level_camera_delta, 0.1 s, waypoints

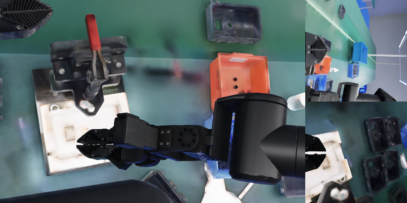R 98 780 72, -64 76 3, 11 5 99, 6. L 1 486 200, 94 21 28, 28 0 -96, 0. Camera 866, 28 94 19, 96 -28 0

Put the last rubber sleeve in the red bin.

R502498498500500500494 L500500500501501500500
